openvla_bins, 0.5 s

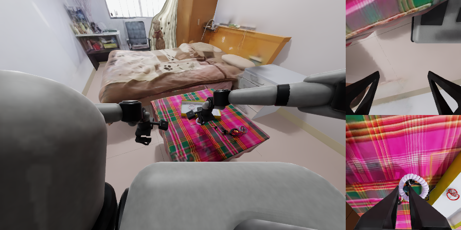R 182 48 604, -1 67 74, -21 -72 66, 18. L -132 112 513, -1 71 71, 2 71 -71, 89. Base. Camera 535, 1 -68 -73

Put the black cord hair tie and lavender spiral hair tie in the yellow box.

131 124 131 130 130 131 0 128 128 128 128 128 128 253 128 128 128
